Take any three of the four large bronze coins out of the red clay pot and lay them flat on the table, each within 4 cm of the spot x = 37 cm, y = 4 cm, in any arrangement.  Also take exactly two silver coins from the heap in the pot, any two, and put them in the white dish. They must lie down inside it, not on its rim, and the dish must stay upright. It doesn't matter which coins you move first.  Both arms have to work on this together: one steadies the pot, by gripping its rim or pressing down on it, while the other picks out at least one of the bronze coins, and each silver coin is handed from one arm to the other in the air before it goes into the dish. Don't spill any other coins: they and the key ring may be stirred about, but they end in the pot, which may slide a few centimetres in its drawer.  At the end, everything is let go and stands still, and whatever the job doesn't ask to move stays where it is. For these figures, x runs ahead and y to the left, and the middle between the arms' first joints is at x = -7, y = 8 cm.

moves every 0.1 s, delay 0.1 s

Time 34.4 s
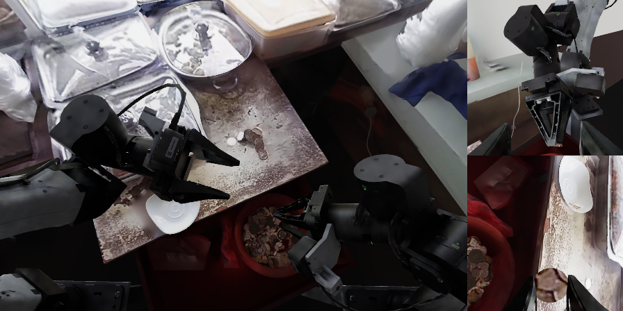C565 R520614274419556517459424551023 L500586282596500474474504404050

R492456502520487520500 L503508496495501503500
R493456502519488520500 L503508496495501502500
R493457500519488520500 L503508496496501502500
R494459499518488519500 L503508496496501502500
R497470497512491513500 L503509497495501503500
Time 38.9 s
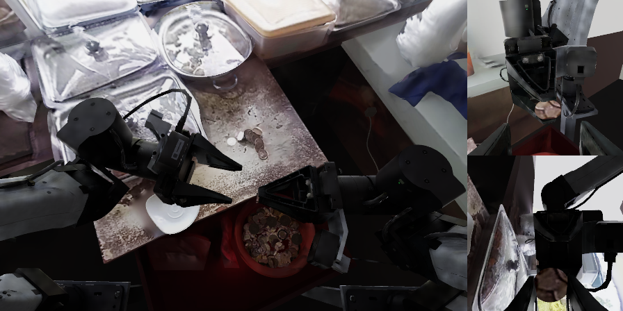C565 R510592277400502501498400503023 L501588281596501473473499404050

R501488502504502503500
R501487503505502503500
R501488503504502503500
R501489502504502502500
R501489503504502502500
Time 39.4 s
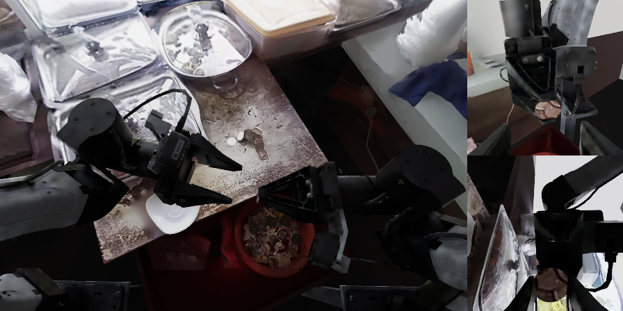C565 R510592277400502501498400503023 L501588281596501473473499404050

R500495501502501501500 L507502499
R500501500500500500500 L515503497501499499500
L513502499
R501497501 L512499500502498498500
R501492501503501502500 L512498501502498498500
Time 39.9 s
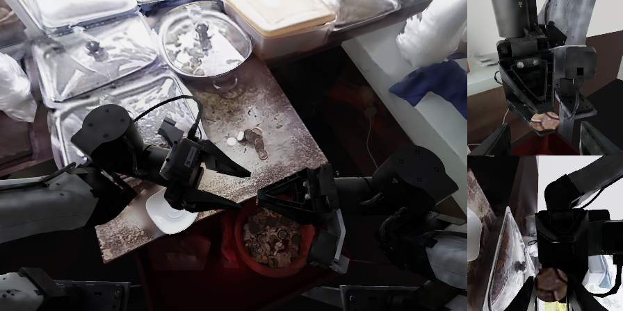C565 R510594277400504500496400507023 L505590280596501472472499404050

R500491502504501502500 L513499499
R501491502504501502500 L509497501
R501491502504501502500 L508494502
R500490502504502502500 L509493502502499498500
R501490503504502502500 L510492502502499498500
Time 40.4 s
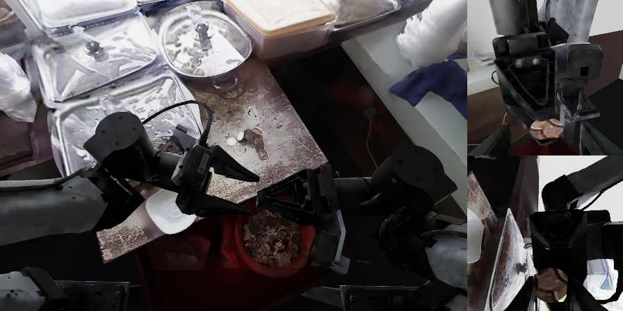C565 R510595276400504499496400507023 L508592278596502472472498404050

R501490503504502502500 L508491503502499498500
R501490503504502502500 L507492503502499498500
R501490503504502502500 L506493501502500498500
R501490503504502502500 L505493502
R500491503504502502500 L503493503
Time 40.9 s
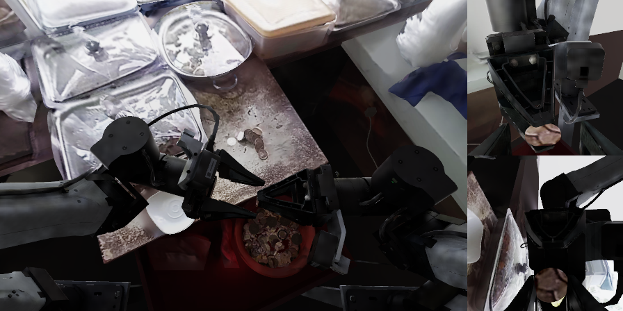C565 R510594276400504499496400506023 L510593277596502472472497404050

R500493503503502501500 L503492504
R500495503 L503491503502500498500
R500495503502501501500 L503491503502500498500
R500495504503501501500 L503491503502500497500
R500495504503501501500 L503491504502500497500
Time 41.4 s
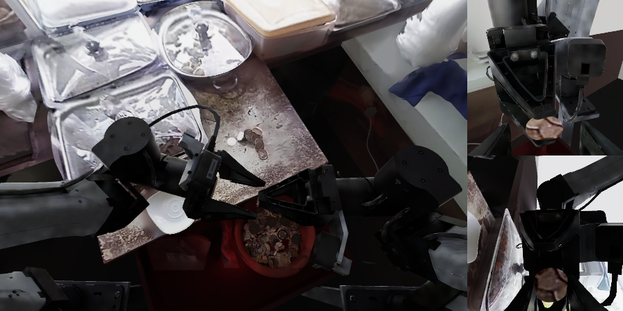C565 R510593276400503499497400506023 L510593277596502472473497404050

R499495504503501501500 L502491504
R499495503 L502491503
R499495504 L502491503
R500495504 L502491503
R500495504 L502491503
R499495503 L502491503
R499495503 L502491503
R500495504 L502492503
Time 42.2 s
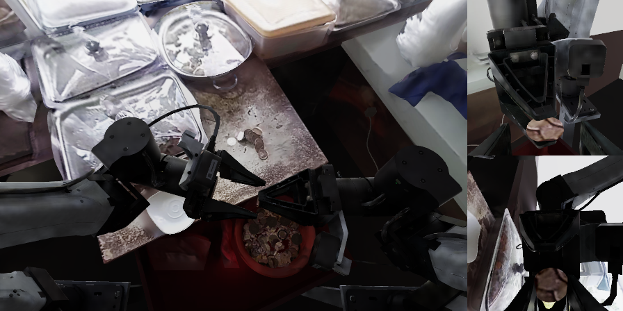C565 R510593276400503499497400505023 L510593277596502472473497404050

R500495504 L502492503
R499495503 L502492503
R499495503 L502493503
R499495504 L502494502
R500495504 L501497502
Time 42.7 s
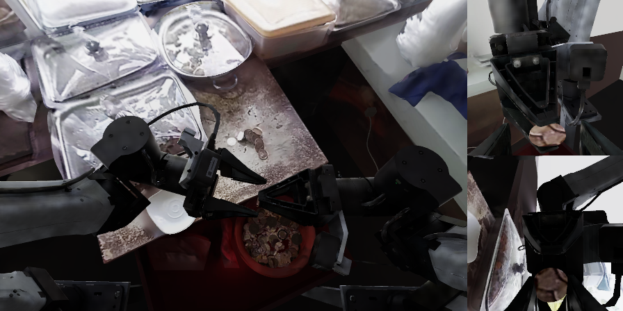C565 R510593276400503499497400505023 L511592277596501473473498404050

R500495504 L501497501
R499495503 L501497501
R499495503 L500497501
R499495504 L500498501
R500495504 L500498501
R500495504 L500499500501500500495
R499495503 L500500500501500500495
R499495503 L500500500501500500492
R499495504 L500500500501500500492
R500495504 L500500500501500500492
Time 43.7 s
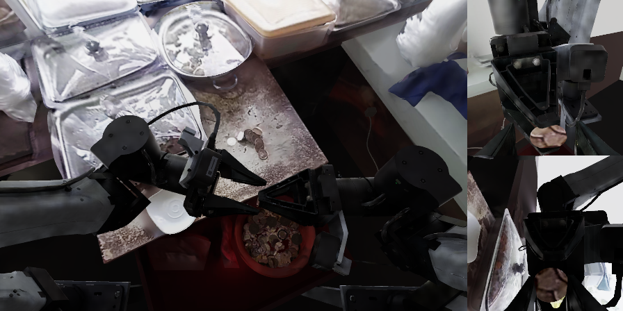C565 R510593276400503499497400505023 L511592277596501473473498404040

R500495504 L500500500501500500492
R499495503 L500499500501500500492
R499495503 L500499500501500500492
R499495504 L500499500501500500492
R500495504 L500499500501500499492
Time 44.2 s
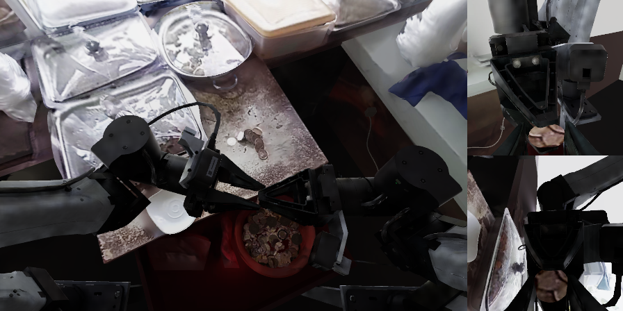C565 R510593276400503500497400505023 L511592277596501472472498404025

R500495503 L500499500501500499495
R499495503
R499495502
R499495503
R499495503 L500499501501499500507
R499495503502501501523
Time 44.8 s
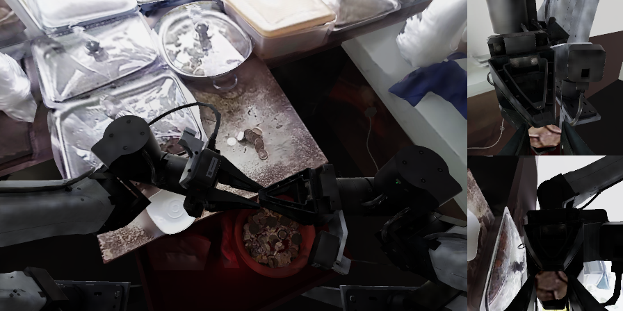C565 R511593276400503500497400505023 L511592277596501472472498404024

R499495503502501501523
R499495502502501501512
R499495502
R499495502
R499495502 L500498500
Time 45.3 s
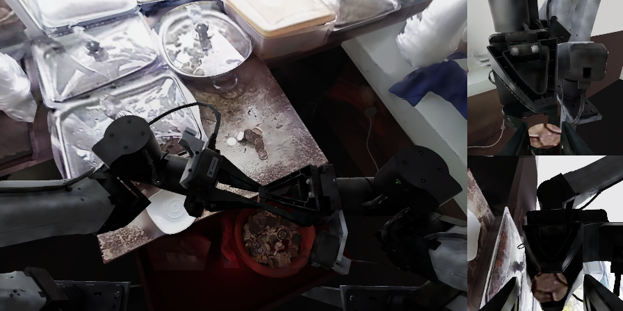C565 R511593276400503500497400505045 L511592277596501473473498404024

R503495501 L495497500
R508496500 L491497502
R513500497500501498500 L483499502501501502500
R517508494496502496500 L476503504502501506500
R515514492495503492495 L472506503506502510500
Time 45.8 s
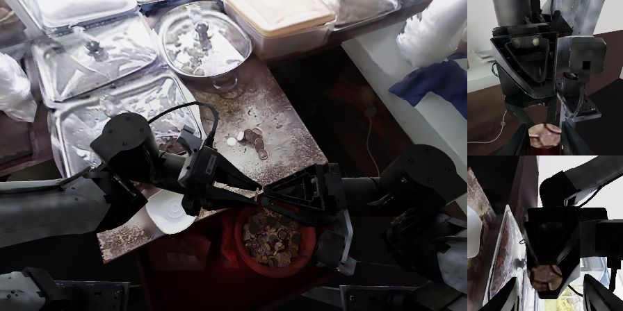C565 R514594276400506502494401508045 L508594279596507474475492404024

R511520493492504489495 L473504501511503511500
R506522496493505487492 L477498502519505510500
R503522502494507486494 L480495506524506510500
R501521506494509485500 L482498509527506510500
R499518507494509485500 L482502512527505512500
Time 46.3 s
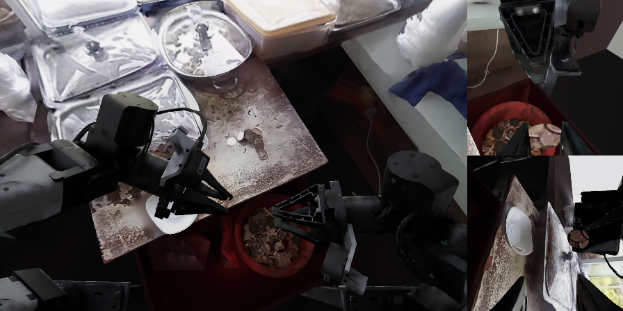C565 R518607271404528503475409532035 L497600277589535470475481405024

R499518509494509484500 L482507513525505514500
R500520509492509483500 L481509514522504516500
R500522509491509483500 L481511515520503518500
R500523508490510483500 L479513514517502520500
R500524507488510482500 L479515513514501521500
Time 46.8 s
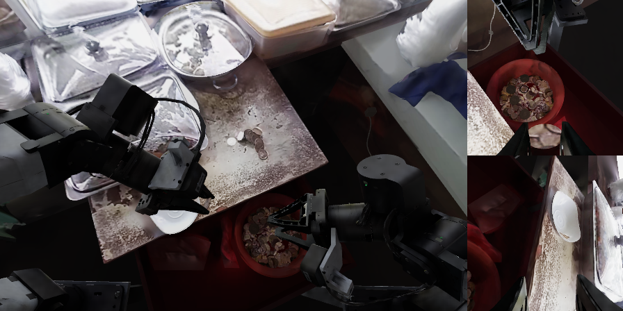C565 R519619269414551504457424549035 L489605278574563474472494404024

R500524507487511482500 L479516512513501522500
R499524508487511482500 L479516511511501523500
R499524507487511483500 L479516510510501524500
R500524506487512483500 L479517509509501524500
R500525505486512482500 L479519508509500524500
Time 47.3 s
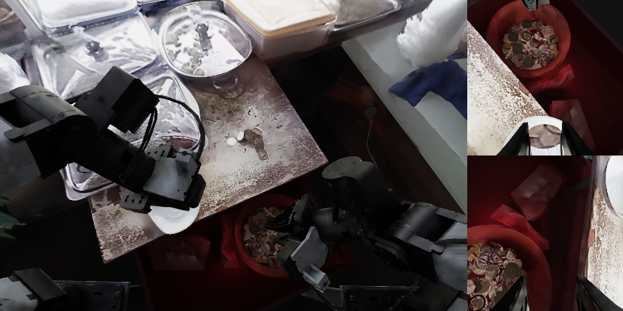C565 R520631268430572499446449567035 L480610280550585484472498404024

R500525505486511482500 L478519508508499525500
R499525505486511482500 L478518508508499525500
R499525504486511483500 L478518509508498526500
R498525503486511483500 L477518509508497526500
R497528503487510484500 L479520508507496523500
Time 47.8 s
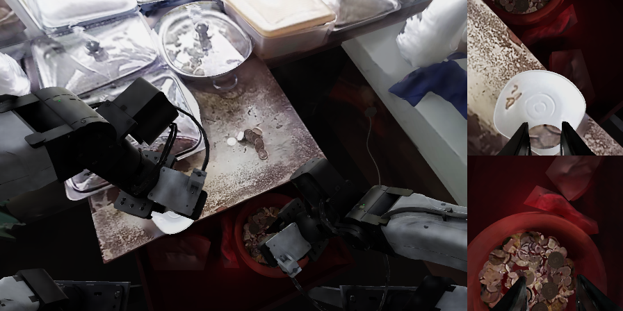C565 R521644267451586487445481581035 L471617281519598493468499405024

R496530502488509485500 L481522508507496520500
R493535500491508489500 L485526506504496515500
R491537499494506492500 L488530502502496512500
R491528500497505495500 L490528498499497508500
R491524500498503497500 L492523495498497506500
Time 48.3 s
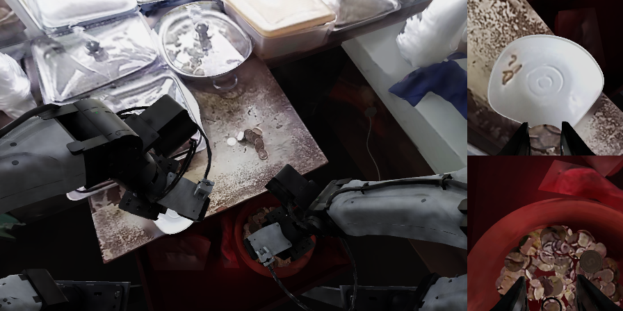C565 R520658265463591479450500587035 L467624284502600501469501405024

R488521502 L494519495498497503500
R489522501 L495518495497497502500
R492518500 L495516493497497503500
R492515501 L496514494497497502500
R492513502 L496512494497498502500
